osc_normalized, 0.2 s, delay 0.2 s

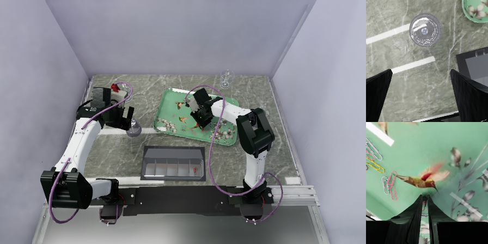R 355 -103 22, 25 24 -94, 67 -74 -1, 7. L 290 276 168, 54 -16 -83, -29 -96 -1, 86. Camera -178 6 948, 52 -1 -86, -1 -100 1

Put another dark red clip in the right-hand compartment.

[-0.009, 0.000, 0.010, 0.003, -0.004, 0.000, 0.99, 0.000, 0.000, 0.000, 0.000, 0.000, 0.000, -1.00]
